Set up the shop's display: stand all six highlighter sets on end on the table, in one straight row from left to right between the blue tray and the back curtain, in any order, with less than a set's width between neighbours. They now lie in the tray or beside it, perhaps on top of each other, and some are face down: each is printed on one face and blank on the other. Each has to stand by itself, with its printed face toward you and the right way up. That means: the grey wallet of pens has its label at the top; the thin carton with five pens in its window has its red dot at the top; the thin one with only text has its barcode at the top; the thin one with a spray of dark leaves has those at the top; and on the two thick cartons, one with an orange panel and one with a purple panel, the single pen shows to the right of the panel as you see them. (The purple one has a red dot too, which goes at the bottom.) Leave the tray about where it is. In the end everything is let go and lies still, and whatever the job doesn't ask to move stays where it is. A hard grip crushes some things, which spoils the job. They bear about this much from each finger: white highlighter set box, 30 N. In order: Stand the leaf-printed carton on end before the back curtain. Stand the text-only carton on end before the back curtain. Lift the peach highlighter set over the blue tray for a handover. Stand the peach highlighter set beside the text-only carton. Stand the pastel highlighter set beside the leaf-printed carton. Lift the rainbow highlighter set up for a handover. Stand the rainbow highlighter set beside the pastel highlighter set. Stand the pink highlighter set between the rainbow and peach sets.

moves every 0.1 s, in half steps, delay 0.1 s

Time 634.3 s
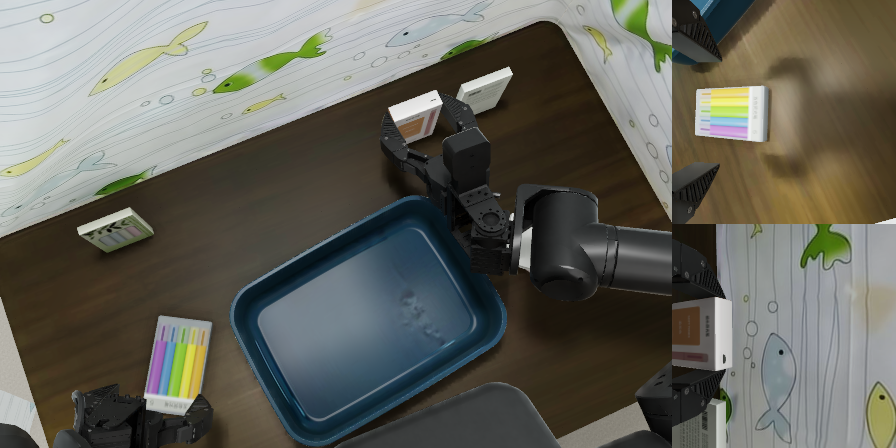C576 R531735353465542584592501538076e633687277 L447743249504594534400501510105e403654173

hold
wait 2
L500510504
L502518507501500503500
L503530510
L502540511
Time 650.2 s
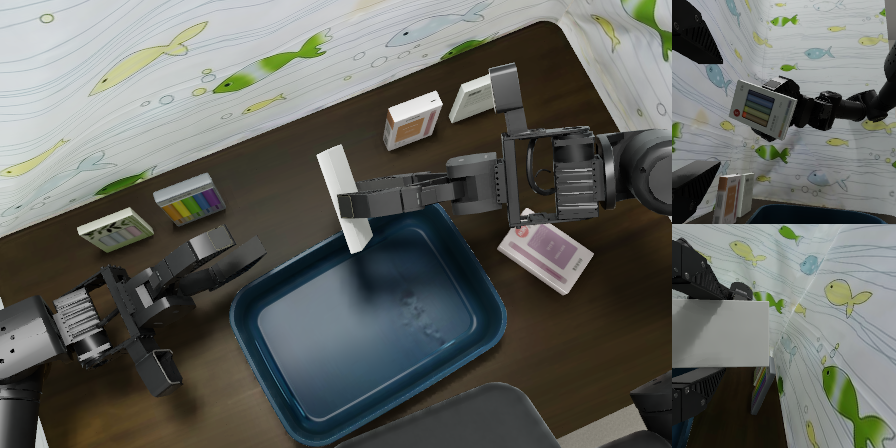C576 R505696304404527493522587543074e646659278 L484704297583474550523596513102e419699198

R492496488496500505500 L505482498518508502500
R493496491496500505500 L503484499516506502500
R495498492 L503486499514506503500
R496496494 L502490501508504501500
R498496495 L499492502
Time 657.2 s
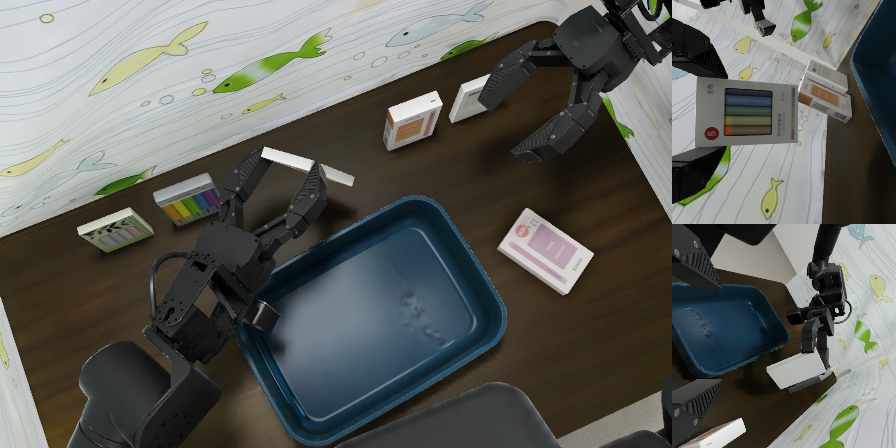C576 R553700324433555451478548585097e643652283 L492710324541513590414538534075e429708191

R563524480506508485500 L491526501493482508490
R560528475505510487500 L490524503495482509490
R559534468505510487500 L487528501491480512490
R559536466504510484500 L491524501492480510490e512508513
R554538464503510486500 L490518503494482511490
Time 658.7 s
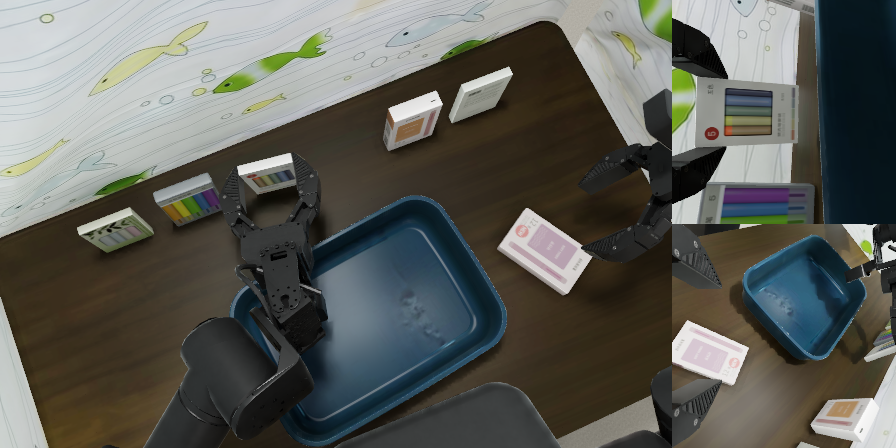C576 R585727304446582482519533592097e652618255 L480728328478537590404509473075e448718205

R520534475507516486500 L491518512493484508490
R516530478508516484500 L494516511493488506490e508496531
R511524481507516486500 L495514507495490507490e499492527
R511522483509518486500 L495508509498492506490
R509518486509518486500 L499512504
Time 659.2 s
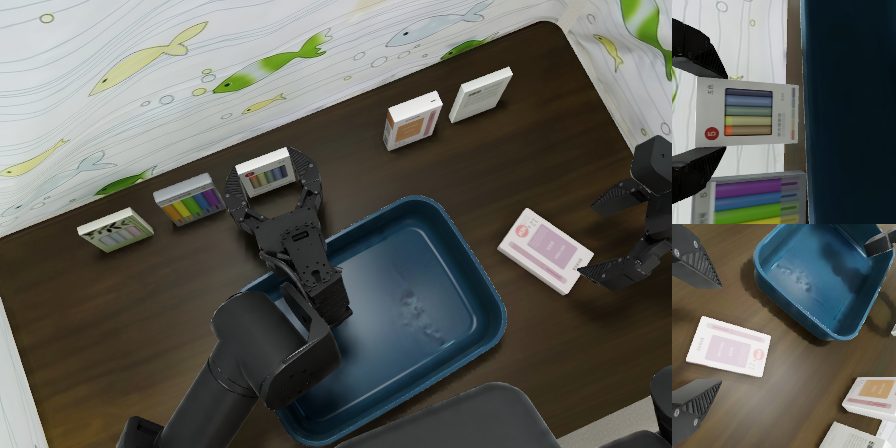C576 R589735301456590498537520591097e651613251 L478732330466541585407501462075e453718212

R507516486509518488500 L499510504499496502490
R506514489510518489500 L499512502
R506512489509518488500 L502512501e485492507
R503510491509516488500 L500512500e478492507
R503508491510514489500 L495508502
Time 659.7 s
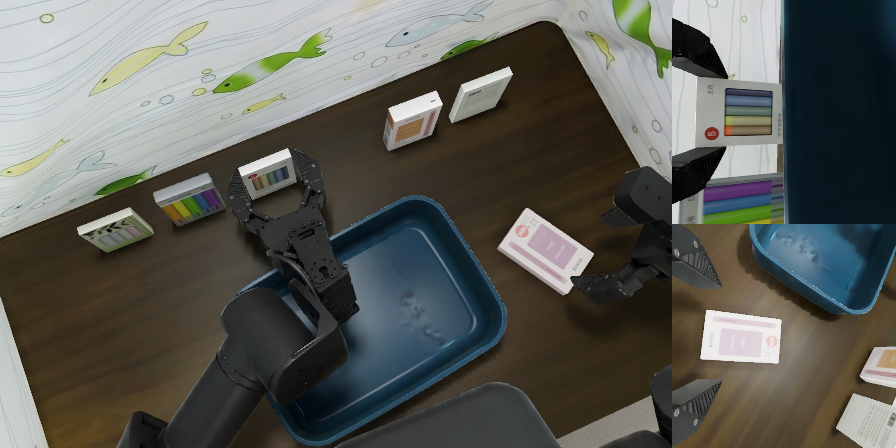C576 R591739299467593513554507584097e650612248 L478735330464541584408501460075e453718213

R503510491507510494500
R503512491503506497500
R504510495503506497500
R500506494
R498502495
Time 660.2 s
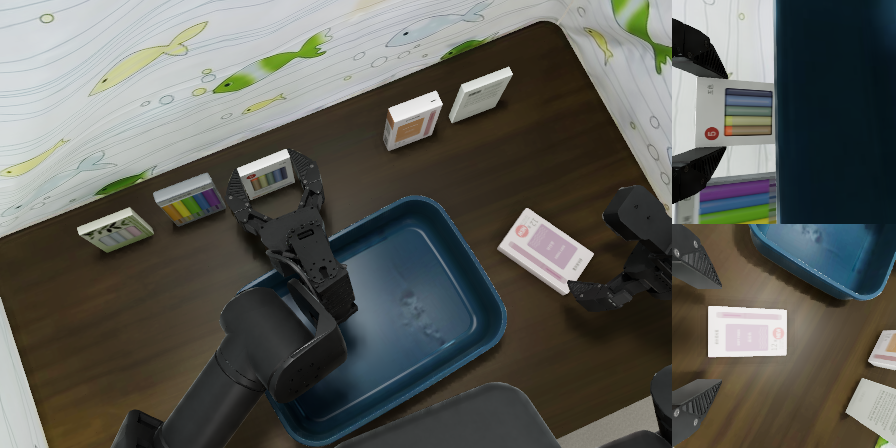C576 R593741298472594520559501581097e651612248 L478736330464540584408501461075e452717214

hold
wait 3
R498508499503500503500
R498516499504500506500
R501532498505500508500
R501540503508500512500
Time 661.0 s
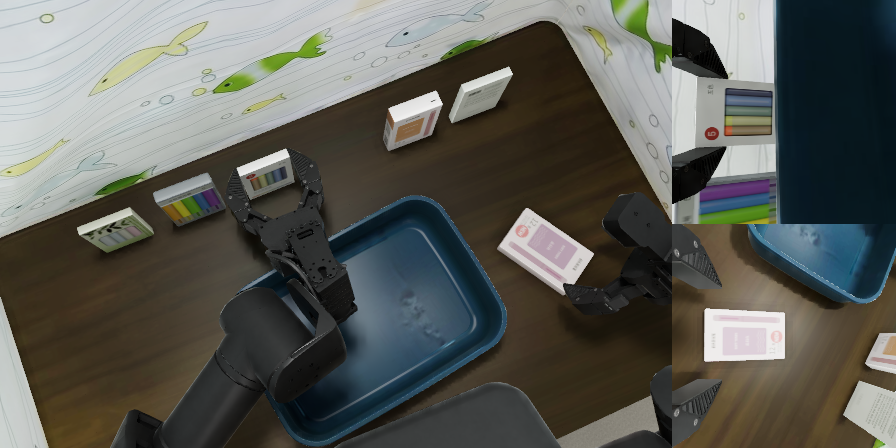C576 R591744298468592523558500581097e652615249 L478736330464540584408501461075e452717214

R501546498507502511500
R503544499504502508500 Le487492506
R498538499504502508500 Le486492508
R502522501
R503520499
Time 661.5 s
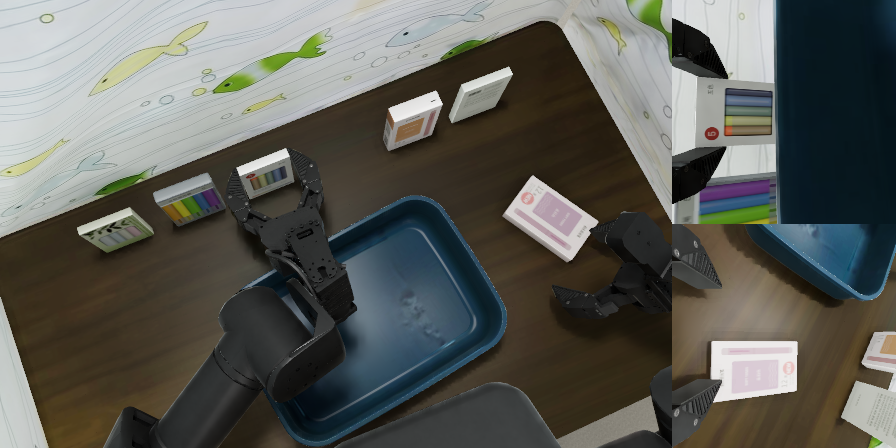C576 R590753298461588528559501581097e654622253 L478736330464540584408500461075e450716214

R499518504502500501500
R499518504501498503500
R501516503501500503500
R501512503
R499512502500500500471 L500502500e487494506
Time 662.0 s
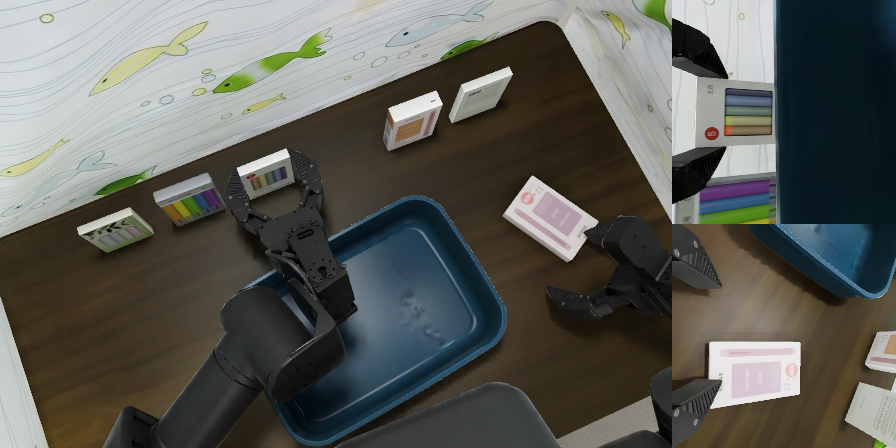C576 R589756299459587529559501581097e654626255 L478736330464540584408501461075e450716215

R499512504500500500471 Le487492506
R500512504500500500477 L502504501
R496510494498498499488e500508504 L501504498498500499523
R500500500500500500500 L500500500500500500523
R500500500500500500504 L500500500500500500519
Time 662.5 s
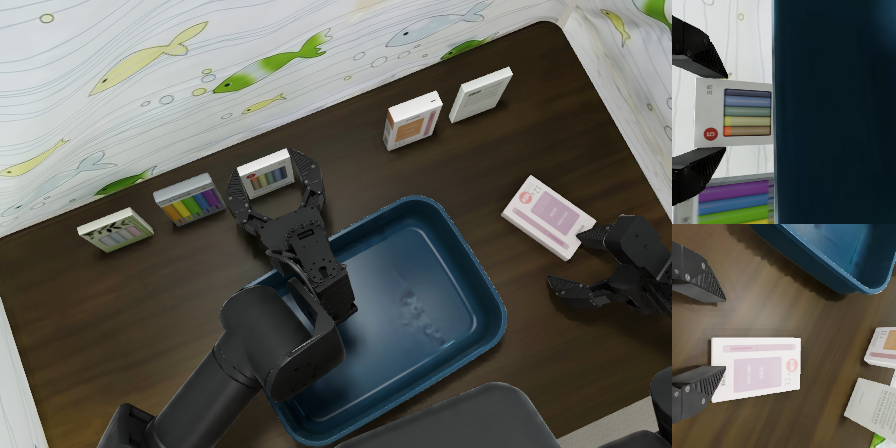C576 R590755300460586531560500580071e654626255 L478736330464541584408500461089e449715215

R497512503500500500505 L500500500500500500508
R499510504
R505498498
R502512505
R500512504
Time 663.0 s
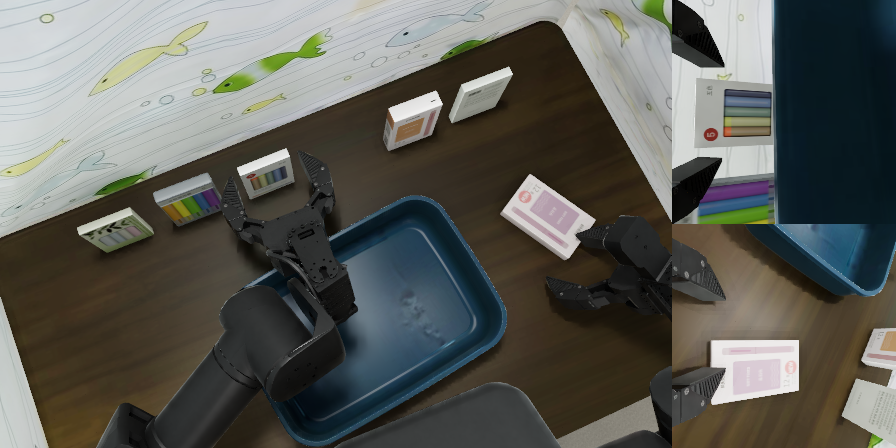C576 R589756301459586531560500580076e654625255 L478736330464541584408501461097e449715215

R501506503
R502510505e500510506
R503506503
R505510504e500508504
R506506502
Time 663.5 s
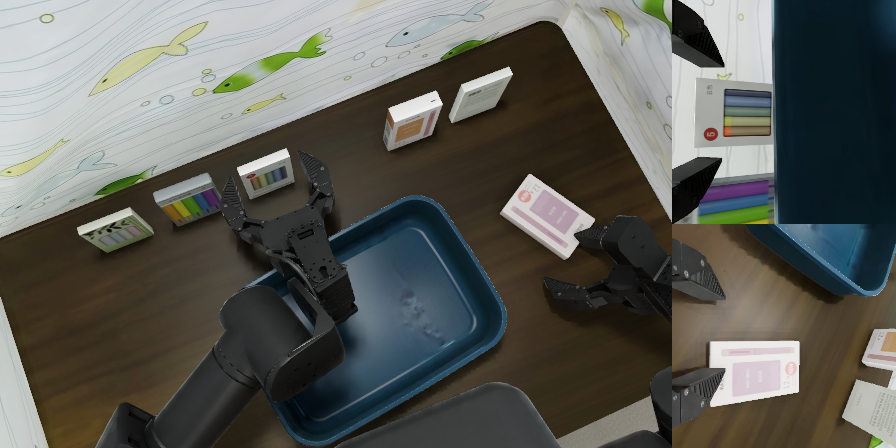C576 R588755300459586530560500580077e655626256 L478736330464541584408500461097e449715215

R507510505e500506504
R505506504
R507510505e501506503
R507506505
R508504503
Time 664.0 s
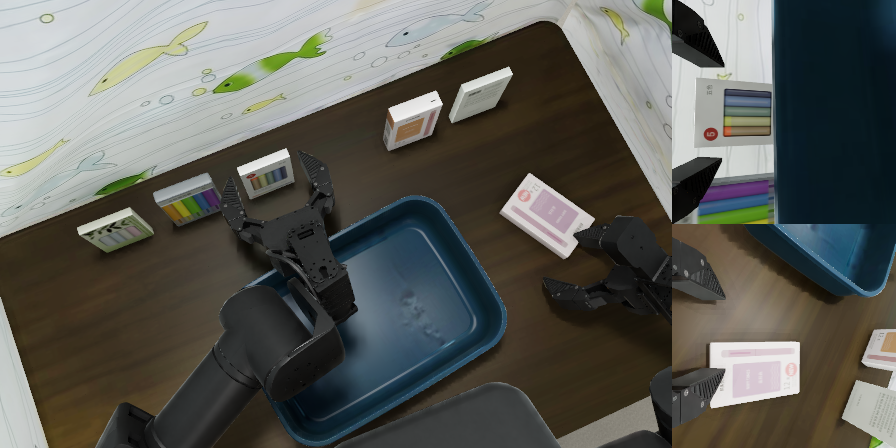C576 R588756300459586531560500580077e654626256 L478736330464541584408500461097e449715216

R508504503
R508496503
R508486503
R507476509501500498524
R507470515501500498524
R513478528501500498519
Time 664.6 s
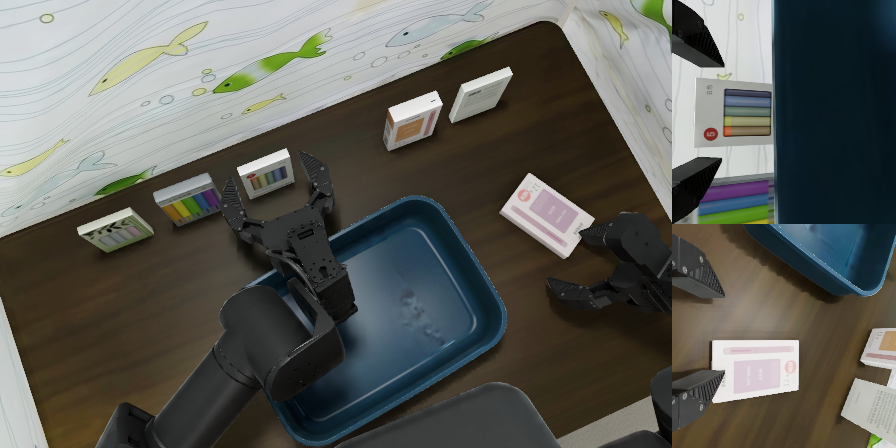C576 R590752301460587530560500580093e654624254 L478736330464541584408500461097e449715216

R516486538500500500508
R522496544
R523502547
R511514540
R503520533
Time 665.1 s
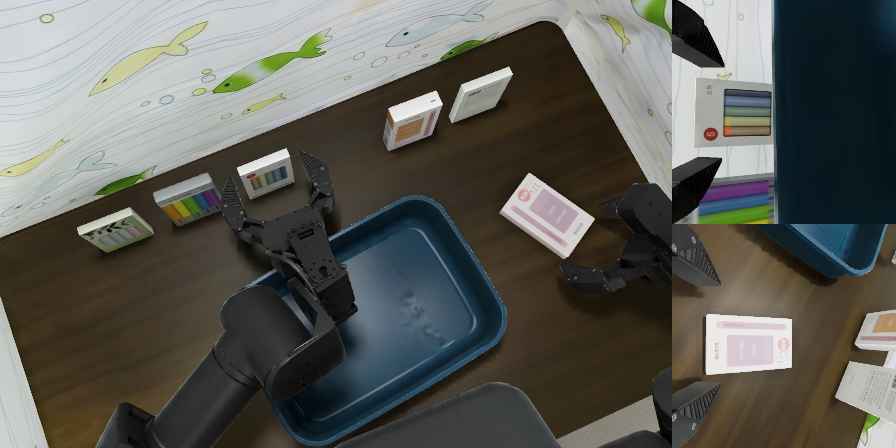C576 R593752310460587529560501580101e654624255 L478736330464541584408500461097e449715215

R499514519
R497514514
R495516513
R494516511
R497514509
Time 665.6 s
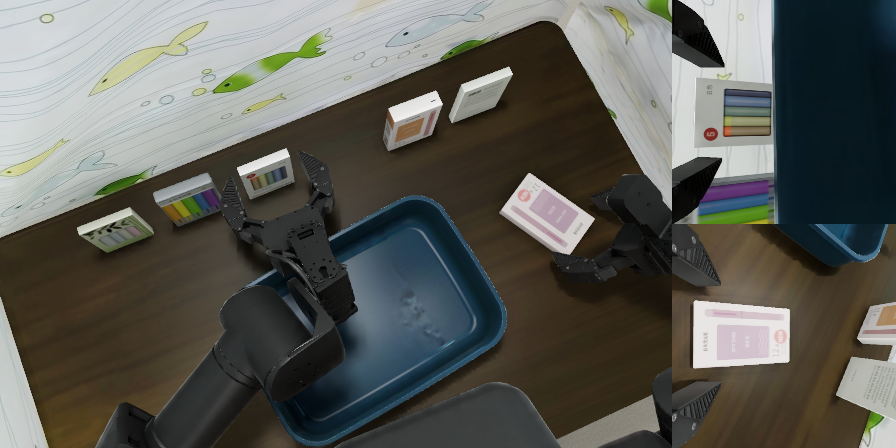C576 R591756313460587529560501580101e655629258 L478736330464541584408500461097e449715215

R497510508
R500510506501502498467
R500512506501502498467
R497512508500500500473
R500508506500500500488
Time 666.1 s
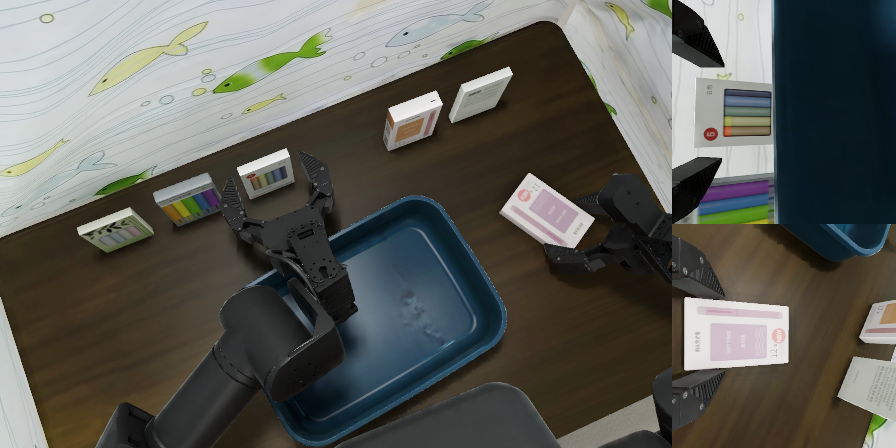C576 R590759314460587530560501580075e654632260 L478736330464541584408500461097e449715215

R503500503500500500494e499500502
R503500503500500500494
R504500501501500498494
R505500504501500498504
R504498501
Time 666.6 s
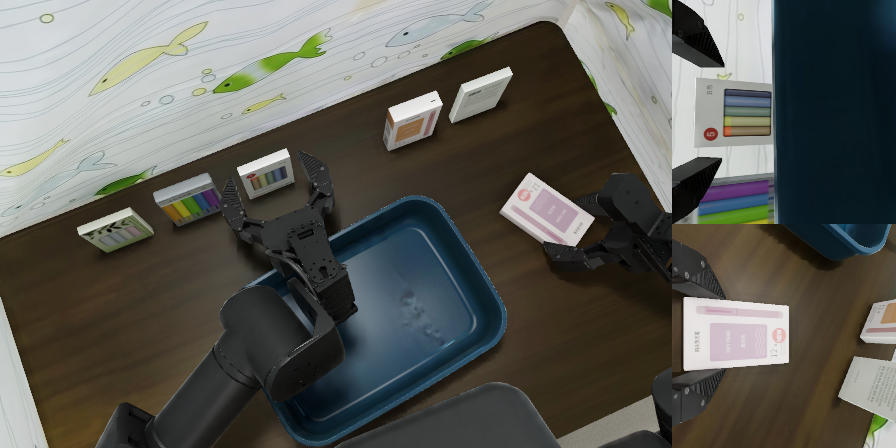C576 R590759314460587530560500580075e654632260 L478736330464541584408500461097e449715215

hold
hold
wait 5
R497488503 L503496492
R494478504502498501500 L506494485
R480462518507490498500 L505486474501500498500
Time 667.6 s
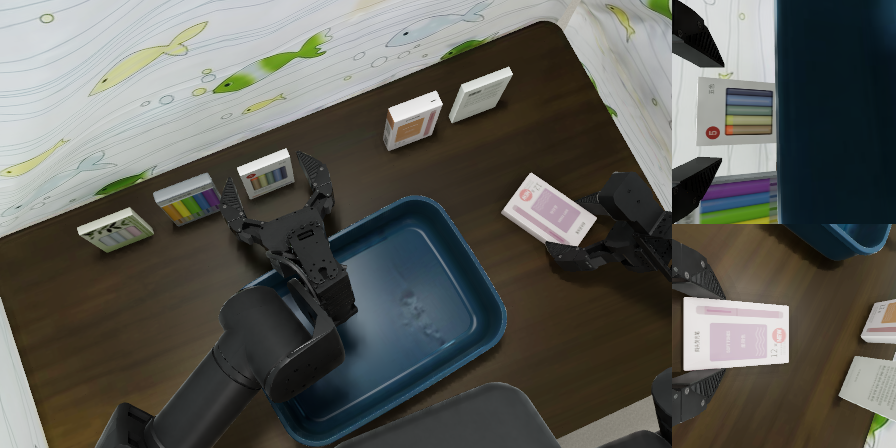C576 R590757314461587529560500580075e654631260 L478735329464540584408501460097e448715214

R471452528512486496500 L502482467501498498500
R453448540519480494500 L477468464506492496500
R447452545522474491500 L455458460507486492500
R448458538520476492500 L442458466510484491500
R453466530517480494500 L443460475512486492500e466490470
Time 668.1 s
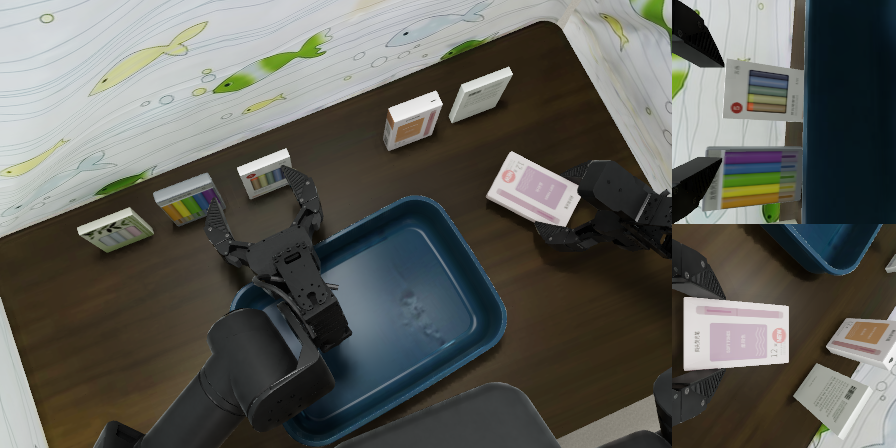C576 R581746322461585535544484588075e654629260 L471727320459538583412507453097e444715209

R459472525515480493500 L439466475509486493500e465488472
R470480517510488497500 L461476485506492496500
R471480515511488498500 L459478483507490494500
R468478516513484494500 L449474477510488491500
R459472519515482493500 L437470475512486492500
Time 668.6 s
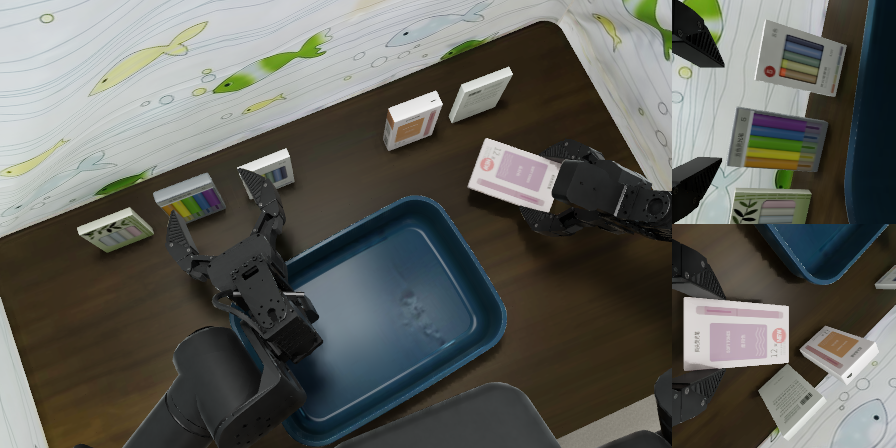C576 R574741327461584538530472591075e654631262 L457719315452534581418516445097e438713202

R471480515510488495500 L461482484506490496500
R471482510510488497500 L461484484508490496500
R467480514513484494500 L448478479511488493500
R458474515515480493500 L435474474512486492500
R473482509510488495500 L462484486507492494500
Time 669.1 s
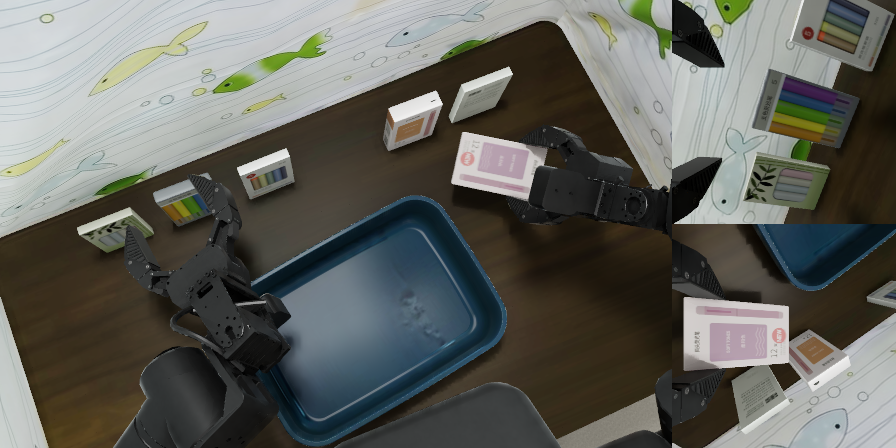C576 R567736330461582542515460591075e653634266 L444713310445530578426526438097e433711194

R471482509512488496500 L461486484508492495500
R464478512516482491500 L446482478514486492500
R460478509514482492500 L446484478513486494500
R457478508516480491500 L452488480514486492500
R454476509522476487500 L444486477518482492500
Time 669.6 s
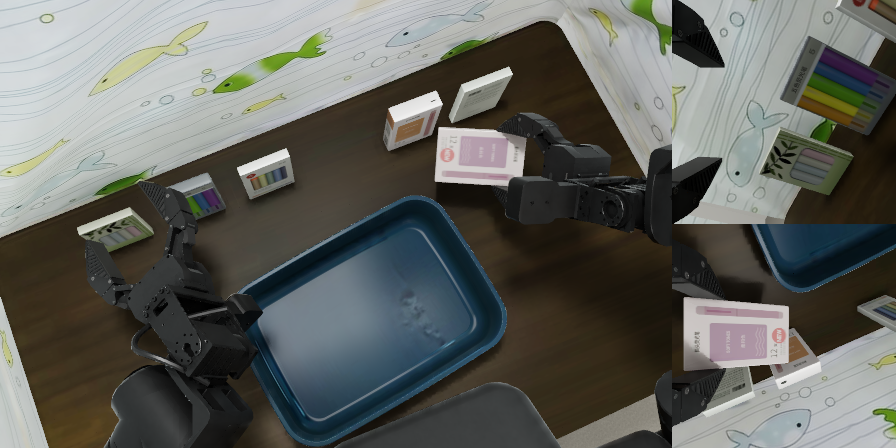C576 R560731333462580547499449586075e651638270 L432710305439526575435537434097e431710187

R445474503522474487500 L448488479521480491500
R446476501520474486500 L454494481521482491500
R447478500521474484500 L463496484521482491500
R449480498521474484500 L468498484521482491500
R449484494521474484500 L474500488522482491500
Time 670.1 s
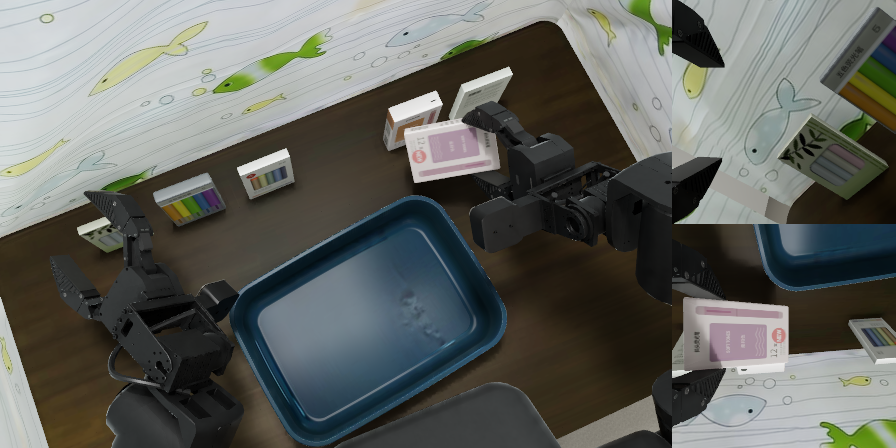C576 R548725335462575554470435570075e648649276 L421706301428517568451556433097e436712182

R453486495521476484500 L474502488522482491500
R455494490519476484500 L480504491522484491500
R457496490519478484500 L482500491522484493500
R459500491518478481500 L486502493522484493500
R458498493520478480500 L487502495524484494500
